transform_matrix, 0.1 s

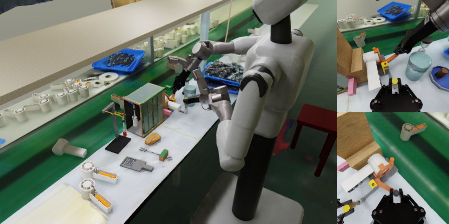R 518 -100 90, 38 43 -82, 75 -66 1, 16. L 407 -45 86, 83 -29 -48, -33 -94 -1, 15. Camera -187 1022 825, 46 -69 -56, -84 -55 -1
right matrix: 0.533 0.754 0.384 0.518 0.618 -0.657 0.432 -0.100 0.578 0.007 -0.816 0.090; gripper: 0.016
left matrix: 0.451 -0.330 0.829 0.407 -0.162 -0.944 -0.287 -0.045 0.878 -0.005 -0.479 0.086; gripper: 0.015

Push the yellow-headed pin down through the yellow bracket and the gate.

right matrix: 0.532 0.754 0.385 0.518 0.619 -0.657 0.431 -0.100 0.578 0.009 -0.816 0.090; gripper: 0.000
left matrix: 0.443 -0.324 0.836 0.427 -0.152 -0.946 -0.286 -0.043 0.884 -0.001 -0.468 0.125; gripper: 0.000
